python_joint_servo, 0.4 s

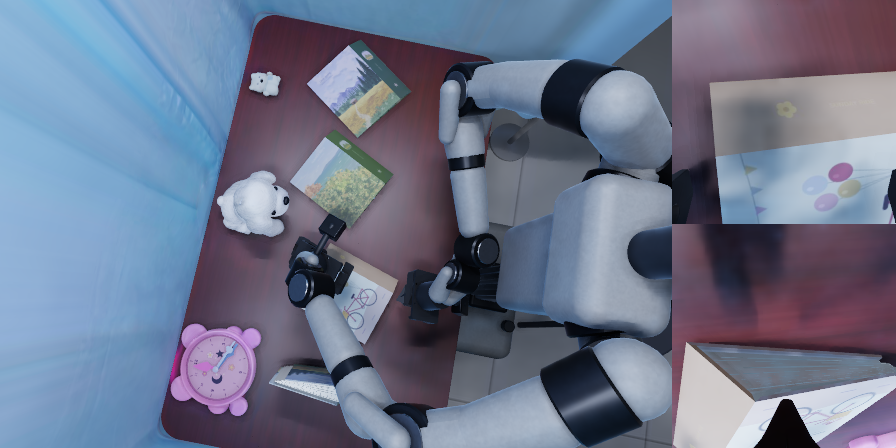R joints -39 20 -109 -114 -92 25 -74, 208 106 56, 43 18 -88, -4 98 18, 0. L joints -59 29 -82 -82 9 20 -65, 377 55 68, -34 -17 -92, -90 34 27, 88. Camera 349 113 1085, 3 -14 -99, -98 -18 -1
right.servo_j([-0.683, 0.352, -1.909, -1.997, -1.605, 0.444, -1.287])
right.gripper.move(0.000)
left.servo_j([-1.032, 0.501, -1.439, -1.425, 0.149, 0.347, -1.140])
left.gripper.move(0.088)

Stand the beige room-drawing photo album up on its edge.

right.servo_j([-0.638, 0.331, -1.903, -1.904, -1.605, 0.441, -1.239])
left.servo_j([-0.976, 0.496, -1.456, -1.402, 0.120, 0.334, -1.093])
left.gripper.move(0.090)
